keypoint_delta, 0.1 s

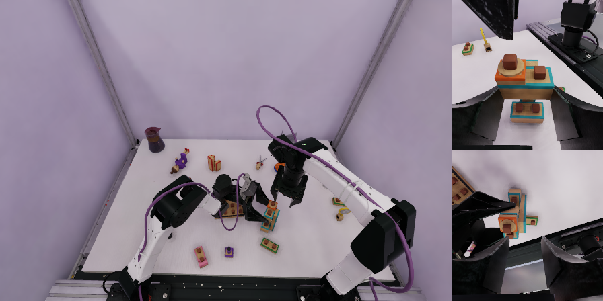R 197 632 380, 10 98 17, 90 -1 -44, 48. L 157 713 374, 89 -10 -45, -45 2 -89, 63. Camera 825, 0 71 70, 100 1 0

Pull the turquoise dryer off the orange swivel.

R480505508507499500498499502 L498516498518501536482508462
